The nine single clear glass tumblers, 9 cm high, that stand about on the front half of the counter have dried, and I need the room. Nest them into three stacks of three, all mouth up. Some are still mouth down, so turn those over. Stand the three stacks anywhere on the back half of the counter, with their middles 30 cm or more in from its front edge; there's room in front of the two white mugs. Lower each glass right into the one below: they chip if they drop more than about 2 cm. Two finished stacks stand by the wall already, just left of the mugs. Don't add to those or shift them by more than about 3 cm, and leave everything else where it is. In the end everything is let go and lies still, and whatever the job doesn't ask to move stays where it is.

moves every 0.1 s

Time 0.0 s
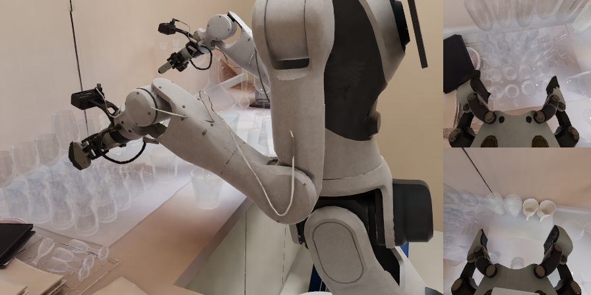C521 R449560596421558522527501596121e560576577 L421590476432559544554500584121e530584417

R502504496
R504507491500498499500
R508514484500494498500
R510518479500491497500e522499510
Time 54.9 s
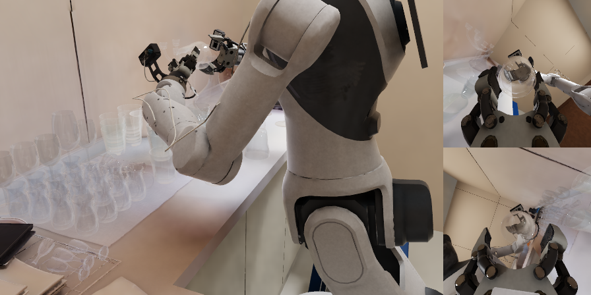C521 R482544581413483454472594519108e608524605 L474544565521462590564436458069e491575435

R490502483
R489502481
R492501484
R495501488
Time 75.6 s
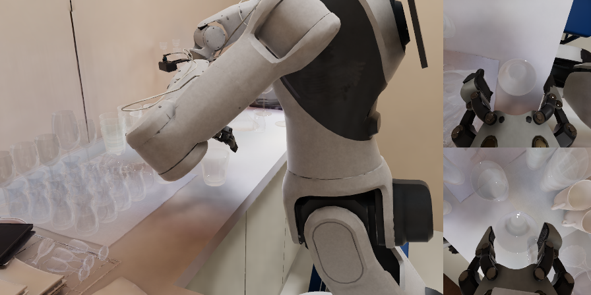C521 R460590590457587474448499586093e558501606 L494606521512586549597499477110e476559411

R501521500 L502514499
R501517501 L501509500
R500515501 L500506500
R501514501 L501505500
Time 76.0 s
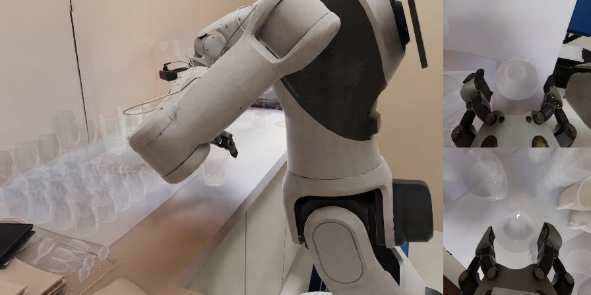C521 R460597590457587474448500586093e556504606 L494610521512587548597499477110e476559411

R501511500 L501504500
R500509501 L501503500e497497501
R500508501 L501502500e497497501
R500508501 L499502500500500501460
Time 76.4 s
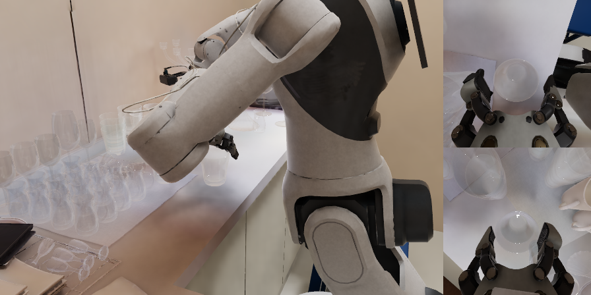C521 R460600590457587474448500586093e555506606 L495611521512587549597499476104e476559411

R500508500 L499501500500500500460
R501508500 L500501500500500500465
R501505500 L500501499499500500470
R501503501 L500501499499500500470
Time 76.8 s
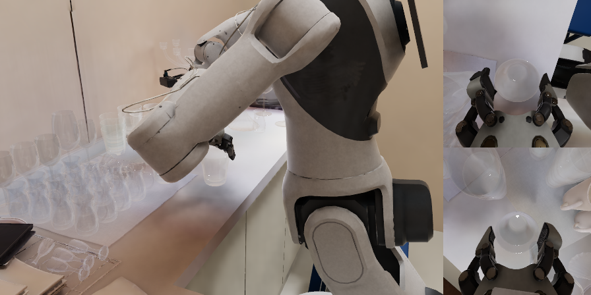C521 R460601590457586474448500586093e554506606 L495611521512586549597499476093e476559411

R501503501 L500501499500500500470
R501503501
R501502501
R501502501
R502502501
R502502501
R501502501500500499517 L500492500
R501502500500500499517 L500483500
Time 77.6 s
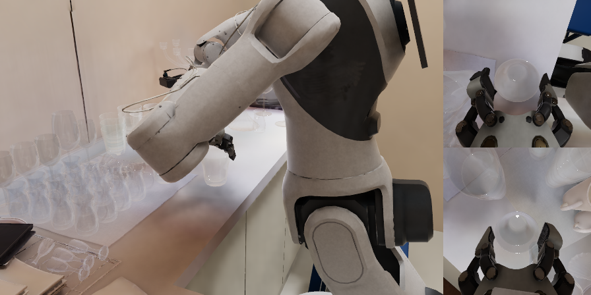C521 R460602590457587475448500586100e554506605 L495610520513587548597499477093e476558411

R501499500500500499513 L492473509500497501490
R499494499 L485468517501494501490
R498493499 L488475516502496501490
R499490498 L486478516502495501490
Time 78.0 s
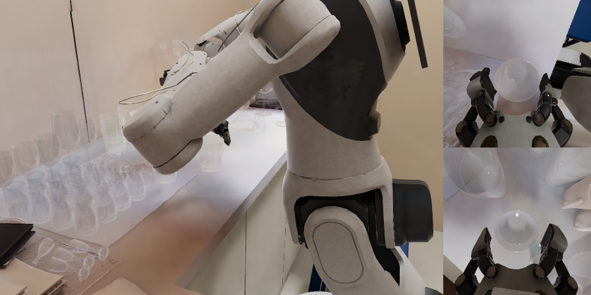C521 R460601591458587475448500586108e554506605 L490601524509587548599499483093e473557416

R499487498 L482477519501493500490
R498488499 L483477520501494500490e486485518
R499483499 L482477521501494501490e484481519
R501478499499499501500 L478476524501493502490
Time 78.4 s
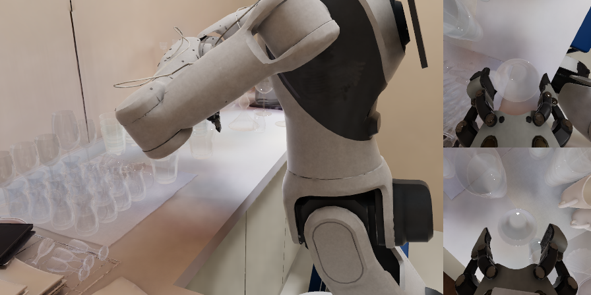C521 R461597591459587475448500586108e557504606 L483593532504587548600499493093e469552423

R506471502498498504500 L478476524501493501490
R513468505497498505500 L480478523502493500490
R518467508497499505500 L481480521502493500490e489481518
R520468509497499505500 L482482520501494500490e488477517
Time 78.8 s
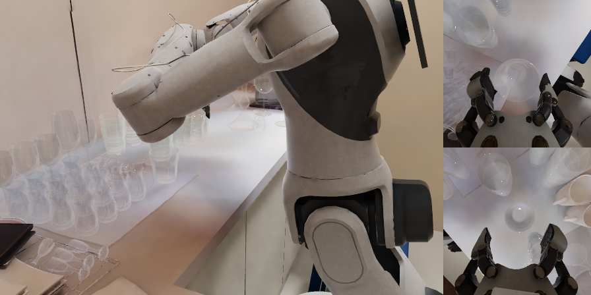C521 R467585592455584471446500584108e567502608 L475586540500587549600498504093e466547431

R513477506498499503500 L487486514501497502490
R513478506498499503500 L488487515501496501490
R519474506497497504500 L486486518501495500490
R514479506498499504500 L489487514501497501490e493482511
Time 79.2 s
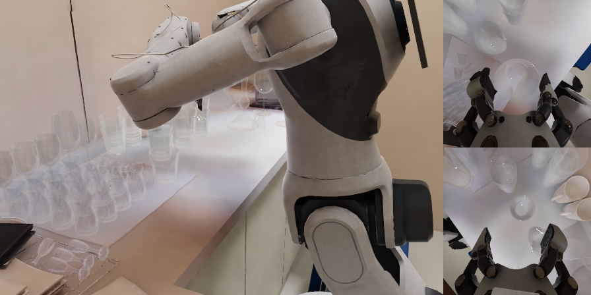C521 R474577595453582467443501582108e579503609 L470582545496587549600499510093e464543436

R514479507498500504500 L488487514501496501490e493480511
R520474507497498504500 L483486517501495501490
R513480507498499504500 L488487515501496501490
R510483505498499504500 L488487516501496500490
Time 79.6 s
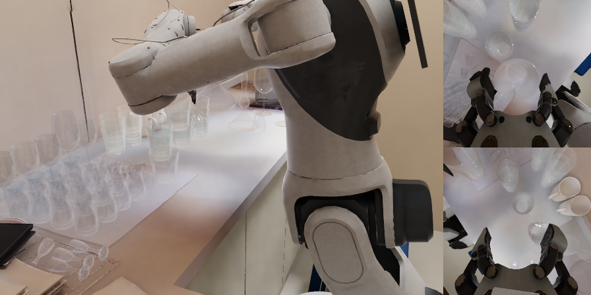C521 R481570598450579464442500581108e588506609 L465579550493587548599499516093e462537441

R514483503498498503500 L484486519501495500490e498483517
R507487503499500503500 L480485522501494501490e498480519
R501493500 L479485523501494502490
R500497499 L480487523501493501490
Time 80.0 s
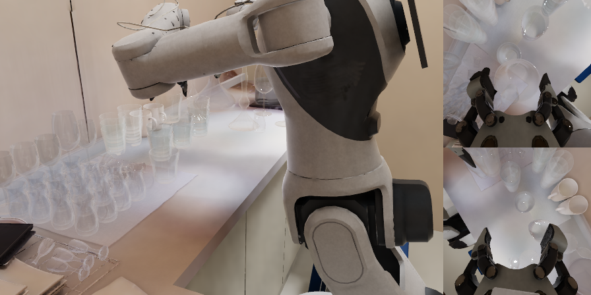C521 R483567598448577463441500581108e593508609 L457575558488587547597500525093e462532449

R499498500 L482489522501494500490
R499498500 L488491516502497500490
R499498500 L490495514502497500490
R499498499 L490498513501497500490e502490511
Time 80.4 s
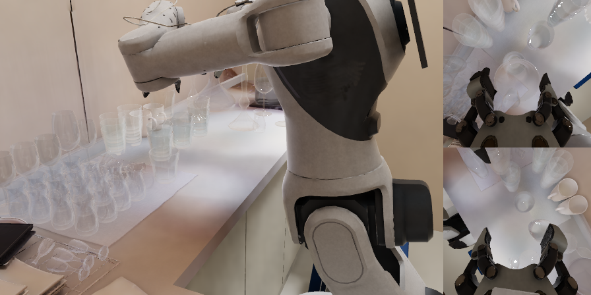C521 R483567599448577463441500581108e593508609 L451574563486587547595499531093e464530455

R499498499 L491497513501497501490e502489511
L491497511501497502490
L496497508
L498499505
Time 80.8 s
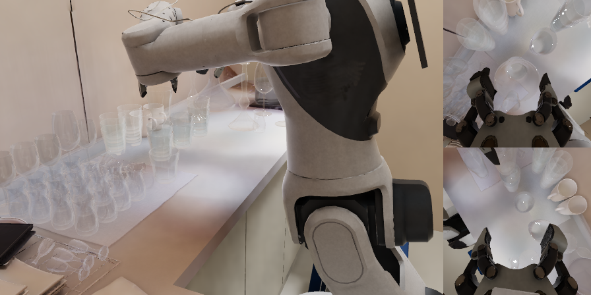C521 R483566599448577463441500581108e593508609 L448575566484587546594500534093e465528458

L498501505501499500490
L498503505
L499503505501499500490
L499503505501498501490
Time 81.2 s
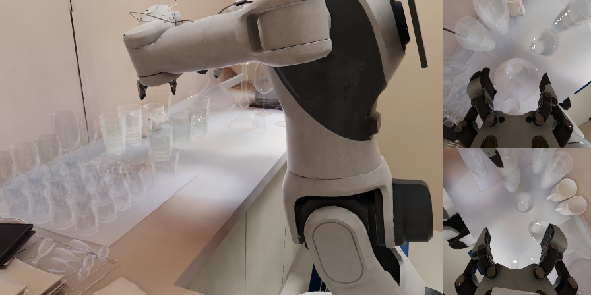C521 R483566598448577463441500581108e593508609 L447577567483587546593499536093e465529459

L499501504
L500499503
L500497503
L500497503
L501496503
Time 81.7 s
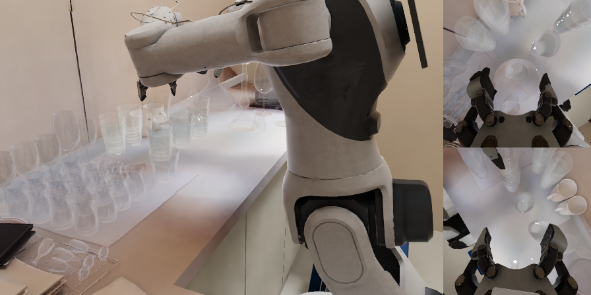C521 R483566598448577463441500581108e593508609 L447578568482587546593500537093e466529459

L500497502
L500497502
L500498501
hold
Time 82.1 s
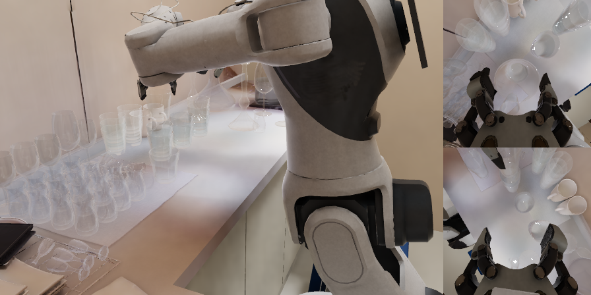C521 R483566598448577463441500581108e593508609 L447577568482587546593500537093e466529459

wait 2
L499510499
L499520498
L500531496
L501533497
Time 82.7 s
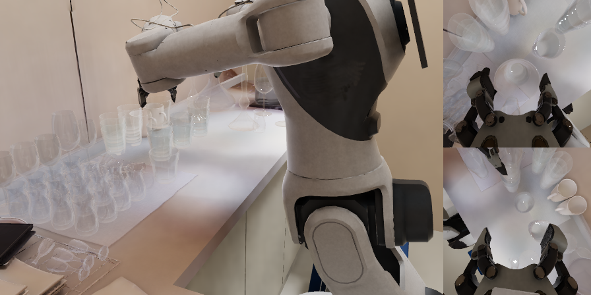C521 R483566598448577463441500581108e593508609 L447585568482586547593500537093e466533458

L501534498
L501533498
L502525499
L502517499
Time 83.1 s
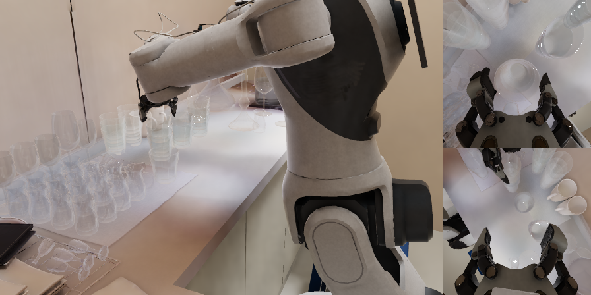C521 R483566598448577463441500581108e593508609 L447595568482587547593500537093e468537458

L501508500500500500515
L501504499500500500515
L501502499500500499513
L501502499
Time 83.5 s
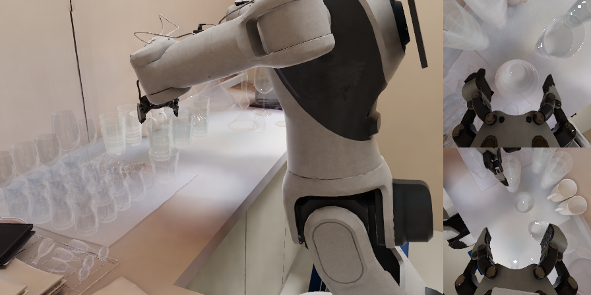C521 R483566598448577463441500581108e593508609 L447596568482586547593500537107e468538458

L500503498
L501503498
L501503499
L501499499
